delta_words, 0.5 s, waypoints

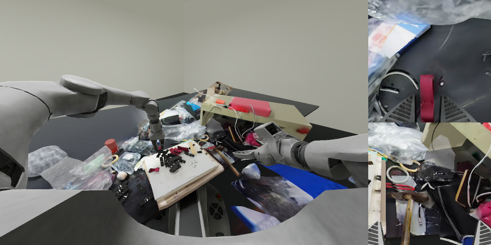R 295 351 361, -1 64 77, 88 -36 31, 119. L -181 554 557, 1 100 1, 99 -1 14, 31. Base. Camera 573, 0 51 86, 100 0 0

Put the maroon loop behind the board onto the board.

R right 0 tipaway 0 L right 1 up 2 tipaway 0 close 31 B500500500
